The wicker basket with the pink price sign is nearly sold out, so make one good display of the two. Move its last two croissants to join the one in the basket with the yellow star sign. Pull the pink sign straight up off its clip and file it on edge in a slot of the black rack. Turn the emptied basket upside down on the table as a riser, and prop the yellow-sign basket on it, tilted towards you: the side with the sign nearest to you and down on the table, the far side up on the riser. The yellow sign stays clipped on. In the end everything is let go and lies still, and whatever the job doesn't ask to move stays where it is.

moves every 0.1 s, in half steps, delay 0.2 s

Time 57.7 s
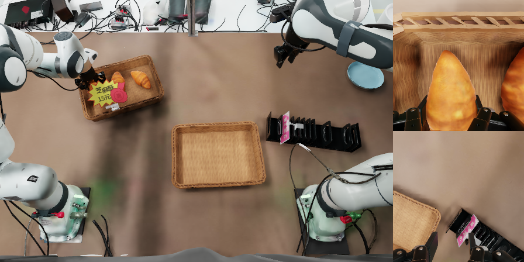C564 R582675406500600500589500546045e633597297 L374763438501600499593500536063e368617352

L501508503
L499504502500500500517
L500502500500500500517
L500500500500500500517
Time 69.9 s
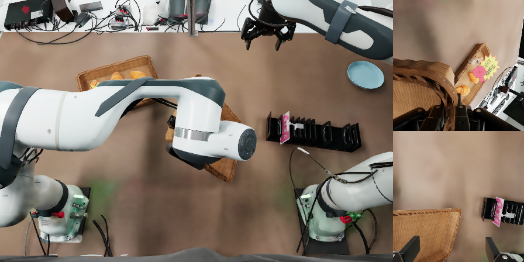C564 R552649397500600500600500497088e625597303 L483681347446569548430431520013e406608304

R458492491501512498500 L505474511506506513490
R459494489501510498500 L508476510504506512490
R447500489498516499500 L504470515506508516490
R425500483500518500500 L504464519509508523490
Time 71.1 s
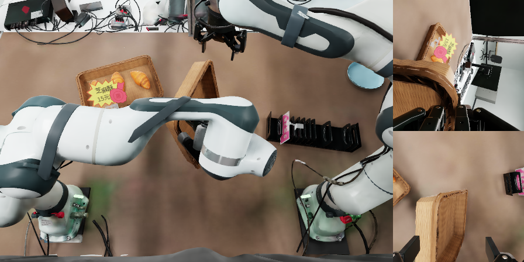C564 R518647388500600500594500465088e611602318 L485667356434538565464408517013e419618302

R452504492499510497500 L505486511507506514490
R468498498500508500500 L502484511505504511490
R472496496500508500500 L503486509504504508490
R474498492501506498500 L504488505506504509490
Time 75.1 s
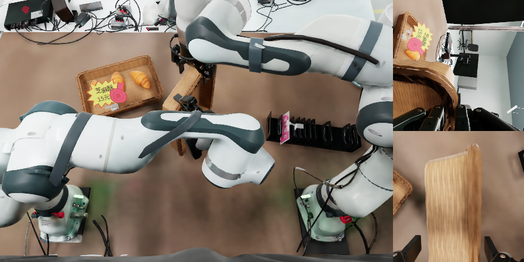C564 R499669383500600500588500452080e603605322 L487662361434518573483402509013e422620301

R502500501500500500460
R502500501500500500460
R502500501500500500460
hold
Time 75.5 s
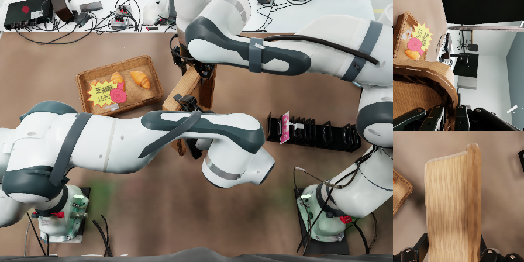C564 R499669383500600500588500452066e603605322 L487662361434518573483402509013e422620301

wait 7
L500500500500500500527
L500500500500500500527
L500500500500500500527
R497498498 L502506501497502501519
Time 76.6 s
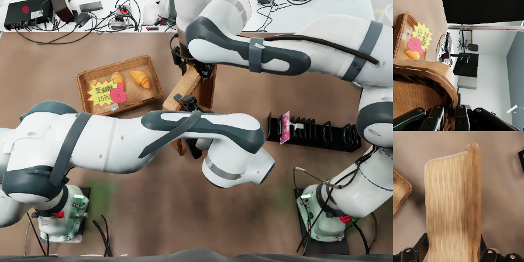C564 R500669383500600500588499452066e603605322 L487661361434518573483402509017e422620301

R495498497 L501506503497500501510
L499504502
hold
hold
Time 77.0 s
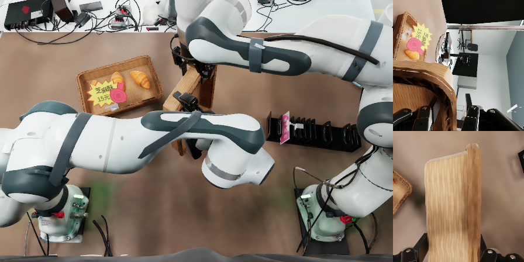C564 R500669383500600500588500452066e603605322 L487661361434518573484402509040e422620301

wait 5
L519492479
L538482458
L533482462
L515468467498500499540
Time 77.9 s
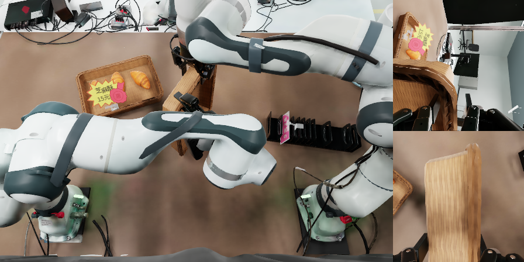C564 R499669383500600500588500452066e603605322 L489661359434519573483402510040e423621300

L500454471494500494540
L500448464493500493540
R520500506502500504490 L479452474490502493537
R538502511503498507490 L460460495488500492529
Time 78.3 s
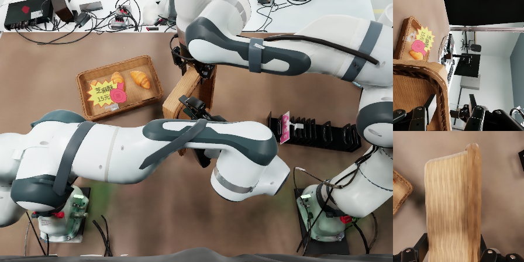C564 R499669383500600500588500452066e604605322 L492654351435522573480403512055e425623297

R552502513503496509490 L445450504486500488520
R534504506503498507490 L461464501491500492512
R537506510504498508490 L466472497494502494500
R554508517505496511490 L463470497493502493500
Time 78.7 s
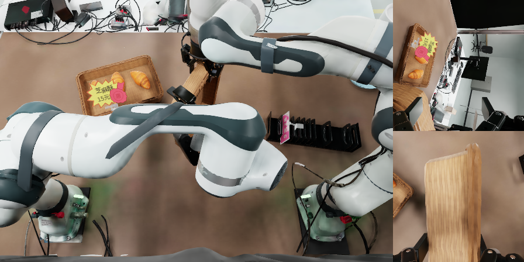C564 R506669386496600502588504453066e610602317 L484643349437533570473406520086e416615297

R574504523506496513490 L447448496487500487500
R552502513503496509490 L458458498489500491500
R541508511503496509490 L467472499492502494500
R548512518506496513490 L465474498492502494500
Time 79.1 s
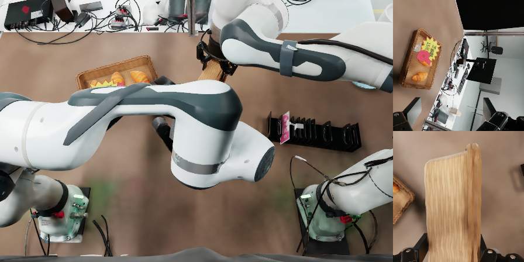C564 R518669389490599505589511455066e618598309 L476635347439542568467409526088e406608298

R573510527508496517490 L447450496486500488500
R551504510505498511490 L458458498489502491500
R539510509503498509490 L467470499493502493500
R546514521506496513490 L466472497492500494500
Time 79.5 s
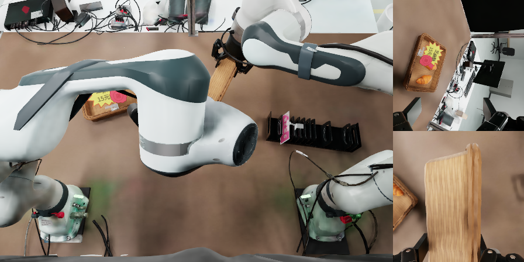C564 R529671393482598509589520458066e625597301 L468627347442551564461414533088e396603298

R571516531508496517490 L447450496488500489500
R550508514506496513490 L458458498491500492500
R535512512504496512490 L471474497494500494500
R542518523506496516490 L475478498493500496500
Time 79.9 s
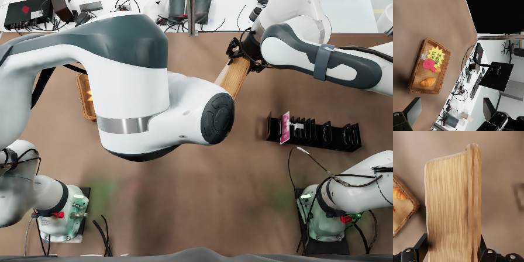C564 R539673398474596512588529461066e631597295 L459619346446559561456419539088e387600298

R567524533508496520490 L461462498489500491500
R545514516506498513490 L465466498490500493500
R533516515504498515490 L488492499
R535524526507496519490 L506508502
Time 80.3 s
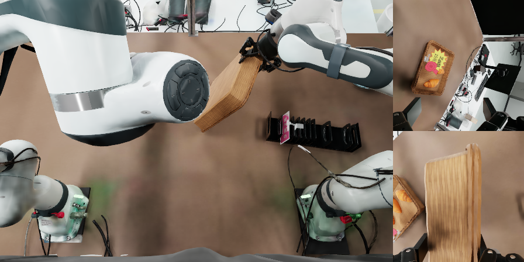C564 R550677403464592515585539465066e635597291 L453612345450565557452424544088e382598298

R559534537509496523490 L504504501
R538522518506498513490 L497494501
R521520519506498516490 L496496499
R527530528507496522490
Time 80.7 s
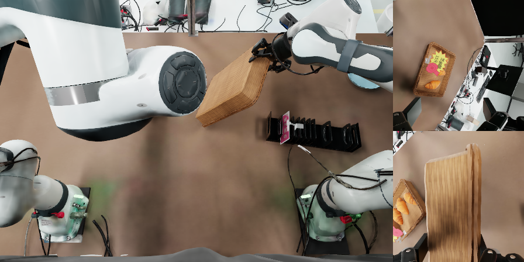C564 R559682408454587518581549468066e638597291 L453612345449565556452424544088e381598298

R547548541509496526490
R528532526506498516490
R509526526506498516490
R512536532507498522490
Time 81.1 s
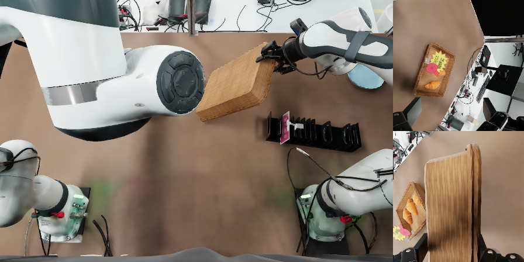C564 R566689414443580520575561473066e640597295 L453612345449565556452424544088e381598298

R529556546508498527490
R514536529506498516490
R498526525506498516490
R496536531507500522490
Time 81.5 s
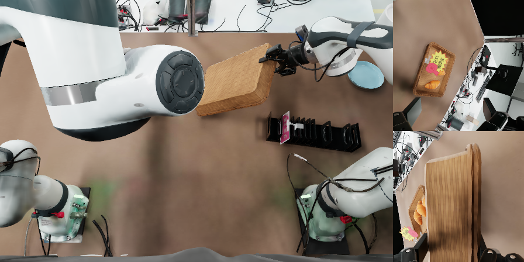C564 R570698421433570523566571477066e638597304 L453612345449565556452424544088e381598298

R509562544508500527490
R505542532506498516490
R494528527506498516490
R496534528507500522490
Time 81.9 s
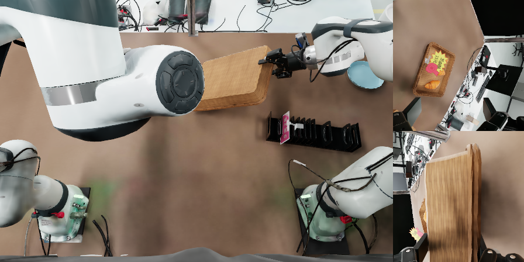C564 R570707427424560525557580481066e631599316 L453612345449565556452424544088e381598298

R505562539508502527490
R505548532504500515490
R497532527504500515490
R498534528507502519490
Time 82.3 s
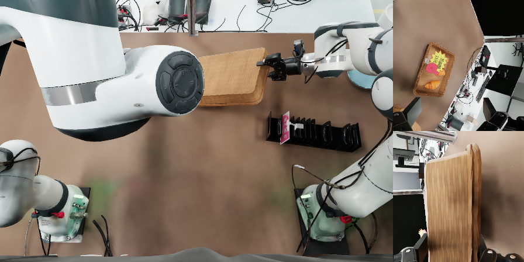C564 R570717433416548526546588485066e622603329 L453612345449565556452424544088e381598298

R504564534509502523490
R502552526506500513490
R494532527504500515490
R498536528504502515490
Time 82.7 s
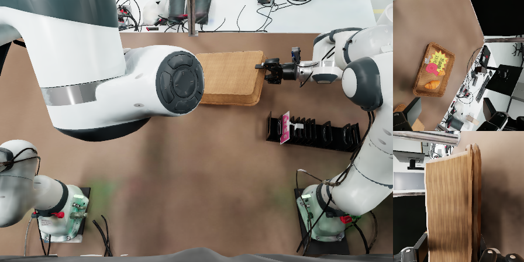C564 R570727439411537528535593489067e615612343 L453612345449565556452424544088e381598298

R508564532506502521490
R506566531505500518490
R500544529506500516490
R499532523504502512490
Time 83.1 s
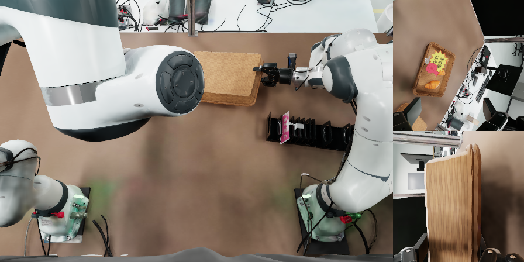C564 R569738444408525529524597492067e612623356 L453612345449565556452424544088e381598298

R501528517503502509490
R504522512504502508490
R504516512503502507490
R504510508
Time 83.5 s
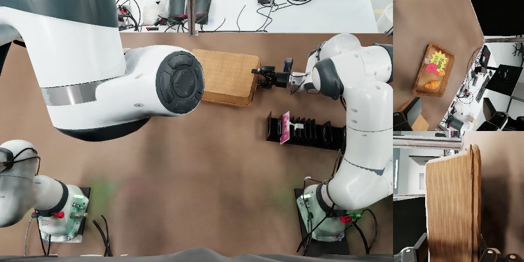C564 R569745448406517529516599494067e612634364 L453612345449565556452424544088e381598298

R503504507
R502500504500500500522
R502500501500500500522
R503500499500500500522
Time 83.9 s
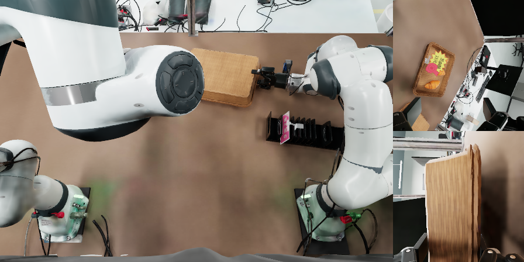C564 R569747449406515530514599495067e613638367 L453612345449565556452424544088e381598298

R506500499500502500515
R506500499500502500506
R506500499
hold
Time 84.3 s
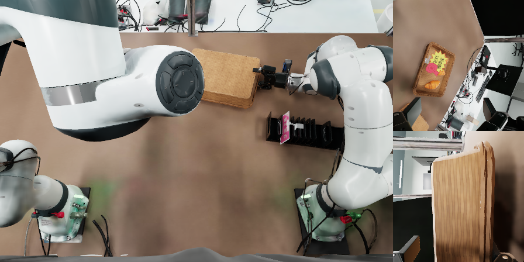C564 R569747449406514530513599495088e613638367 L453612345449565556452424544088e381598298

hold
hold
hold
hold
hold
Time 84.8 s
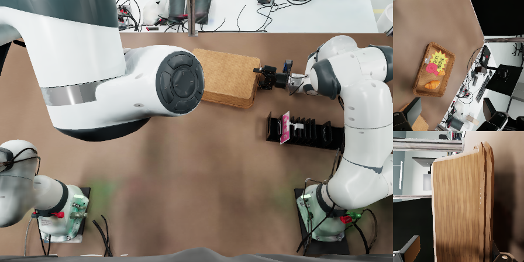C564 R569747449406514530513599495088e613637367 L453612345449565556452424544088e381598298

R500510500497500491500
R500520500493500478500
R496526499489500469500
R493526500487498465500
R509524494490498472500
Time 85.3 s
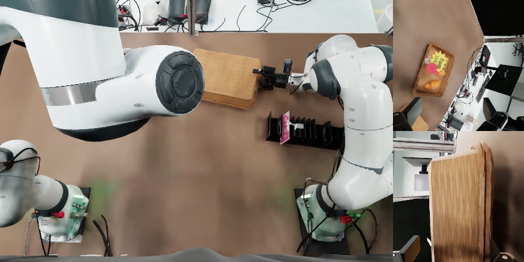C564 R570750449408524530523597492088e611636365 L453612345449565556452424544088e381598298

R524516492493500481500
R541508489497502491500
R543504486497500493500
R539490485499498494500
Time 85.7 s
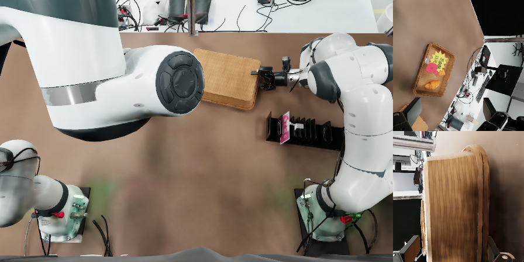C564 R572754448414542528540591487088e608631361 L453612345449565556452424544088e381598298

R538480487499498494500
R532458488
R527442489
R524434489498500496500
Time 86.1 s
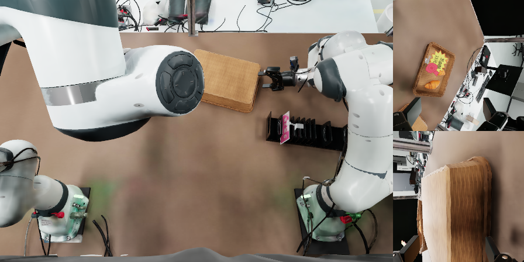C564 R581751446415545527543589486088e610627358 L453612345449565556452424544088e381598298

R519436489494500487460
R510438492491500477460
R503440495492500476460
R505440496492500473465
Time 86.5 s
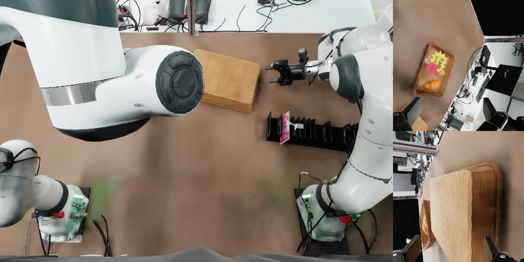C564 R586737444418550527548587485080e615617349 L453612345449565556452424544088e381598298

R511442495489500469474
R506452499491500474484
R501454498491500477493
R509466497491500477500
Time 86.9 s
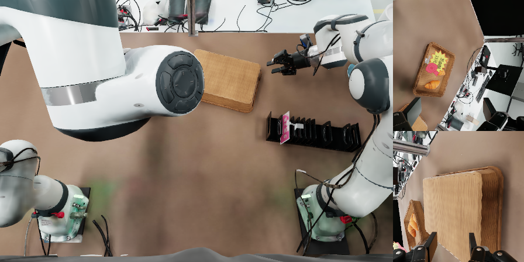C564 R586724444429566523563575480043e618607336 L453612345449565556452424544088e381598298

R504456501494500477500
R499464502497500483500
R507482500494500487500
R506484502496500488500
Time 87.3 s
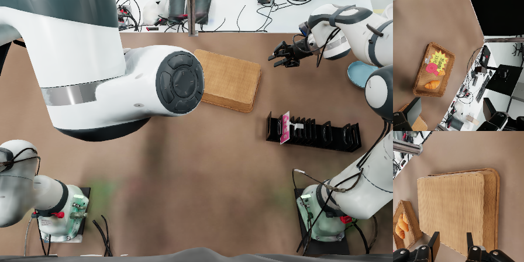C564 R586715444439577520573564477040e621603329 L453612345449565556452424544088e381598298

R502478504498500489500
R502482501498500492500
R503488502498500492500
R502486504498500492500
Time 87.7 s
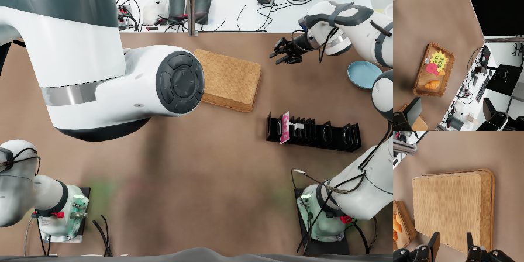C564 R587711443444581517577558475040e623602326 L453612345449565556452424544088e381598298

R501484503498500492500
R503486502497500493500
R503494502
R501498503
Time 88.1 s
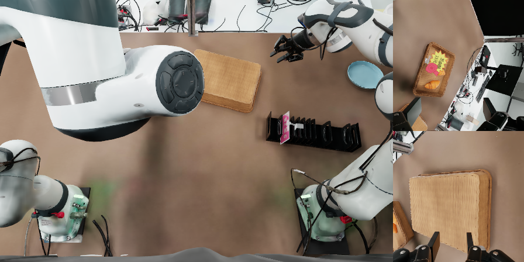C564 R587709443448584516580554474040e624601325 L453612345449565556452424544088e381598298

hold
hold
hold
hold
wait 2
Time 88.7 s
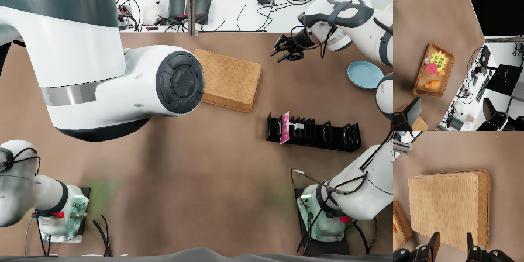C564 R588708443449585515581553474040e624601325 L453612345449565556452424544088e381598298

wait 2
L503506507e500500500
L511522519499494497500e507502504
L519546539497486493500e517504511
L528572559493478488500e530506520
L532592579491470484500e534510528
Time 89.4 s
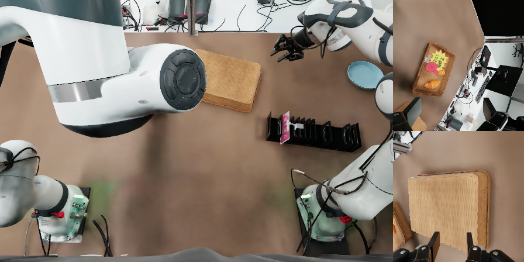C564 R588708444449585516581553474040e624601325 L454615348448566555450425543088e382598299

L528608595491464482500e538512537
L522626611489456476500e540516548
L512640623489446473500e535520562
L498650633489438469500e530522573
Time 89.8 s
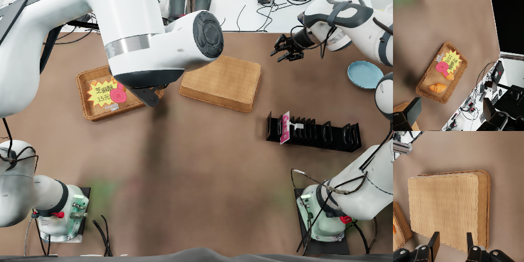C564 R588708444449585516581553474040e624601325 L459635367445574539432434532088e388601306

L485656641491432467500e522528582
L467658646492424466500e510530589
L445656651492414466500e496534596
L427652656494408465500e482538599
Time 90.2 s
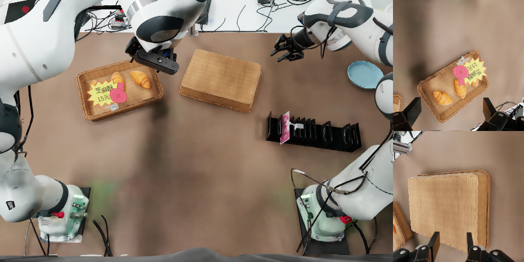C564 R588708444449585516581553474040e624601325 L456667396453588508412453497088e393606321

L409646654498406467500e467540596
L391636646499402468500e452540590
L372628638500400471500e439540584
L358616629501402474500e431542574
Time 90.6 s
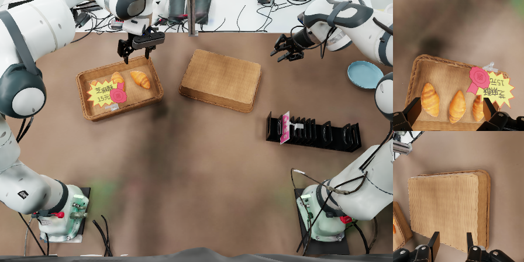C564 R588708444449585516581553474040e624601325 L437699429480596481427473438088e389614342

L351606615500406478500e428542565
L352594596501412481500e429540552
L354582578501422484500e430536540
L367568558500432486500e438530528
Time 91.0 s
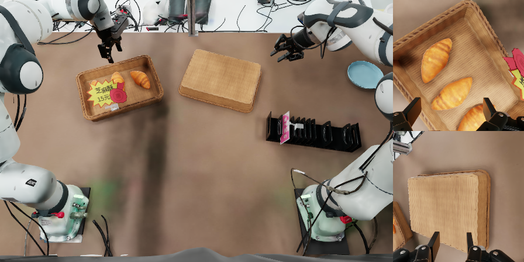C564 R588708444449585516581553474040e624601325 L405723456513597479484481403088e374622356

L390552542499444490500e449526522
L418538529500460493500e464520514
L457520517499478497500e480512508
L491506506499492497500e495506504
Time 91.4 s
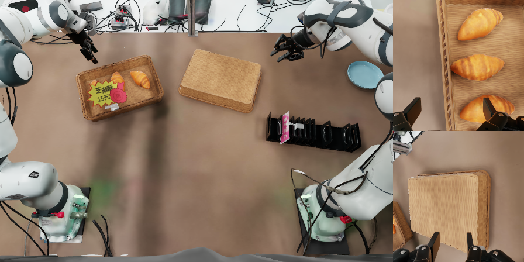C564 R588708444449585516581553474040e624601325 L377737467529595490529481406088e362628362

L505500503
L506500502
hold
hold
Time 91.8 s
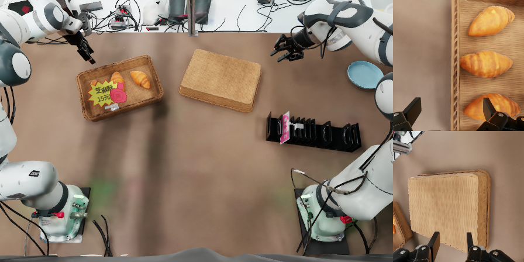C564 R588708444449585516581553474040e624601325 L373739468530595491535481408088e360629363

hold
hold
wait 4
L507524497500500500460
L516550494500500500460
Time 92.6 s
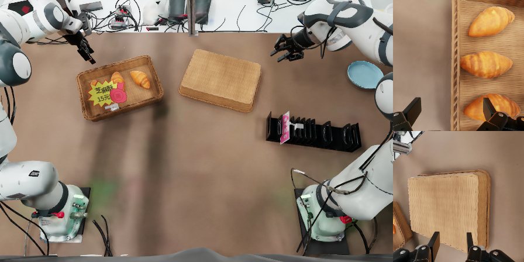C564 R588708444449585516581553474040e624601325 L374739468531595491535480408088e360629363

L522566493502500501460
L521562494502500501460
L515544496500498500468
L512538496500498500477
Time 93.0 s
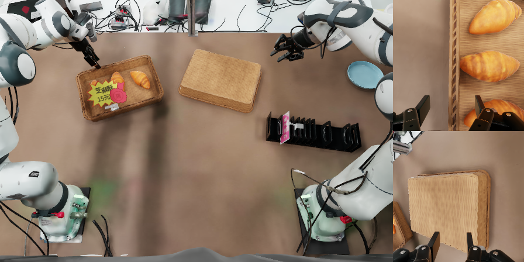C564 R588708444449585516581553474040e624601325 L377749467530595491535480408063e361632365

L511532498500500500486
L511526498
L507518500
L504512501
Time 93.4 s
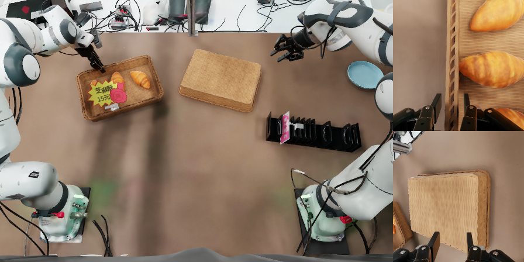C564 R588708444449585516581553474040e624601325 L379757466530595491535480408035e362635367

L504508501
L504506501
L502504501503500499464
L502502501503500499464
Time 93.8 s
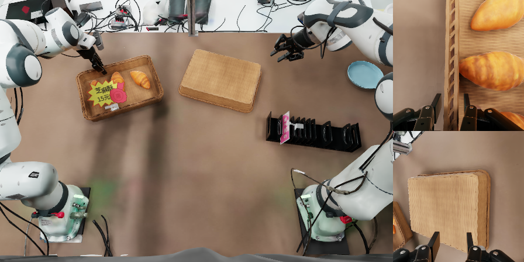C564 R588708444449585516581553474040e624601325 L380759466530595491535480408035e362636368

L501500498500500500467
L501498498500500500476
L500498500500500500485
L500498500500498500487
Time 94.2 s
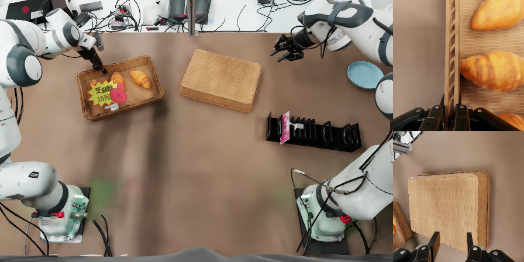C564 R588708444449585516581553474040e624601325 L380760466530595491535480408014e362636368

L500498500500498500487
L500498500500500500487
hold
hold
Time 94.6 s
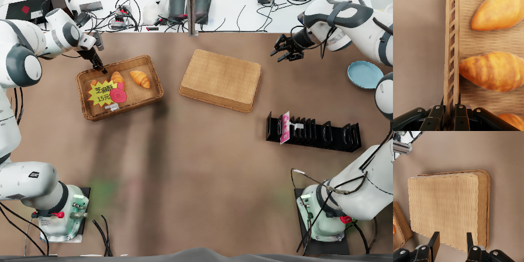C564 R588708444449585516581553474040e624601325 L380760466530595491535480408013e362635367

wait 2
L516488484504504501490
L532476471511508502490
L544466455514508504490
L546468453512508503490
L543470457512510503490
L542468458512508503490
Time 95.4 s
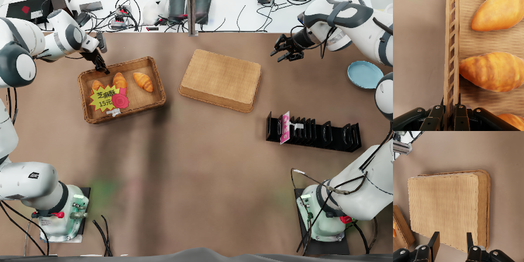C564 R588708444449585516581553474040e624601325 L387754460528596496530488405013e364627362

L543466457512508503490
L544468455512508503490
L542468458513508502490
L542470458513510502490
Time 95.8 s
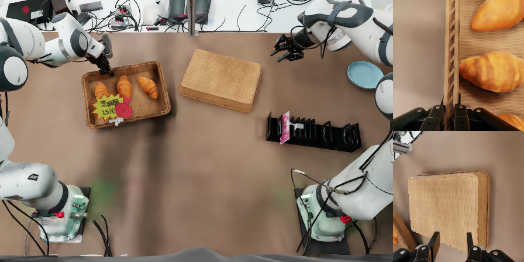C564 R588708444449585516581553474040e624601325 L396748452526597503523497403013e368617352

L549472458511510502490
L554476462509510501490
L546482471507508500490
L545486472507508500490
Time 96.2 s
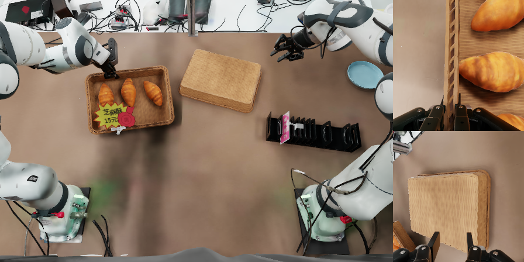C564 R588708444449585516581553474040e624601325 L406742444524597509515506401013e371611343

L551484471507510500490
L564482466507512500490
L564484468504510501490
L560490478504510501490
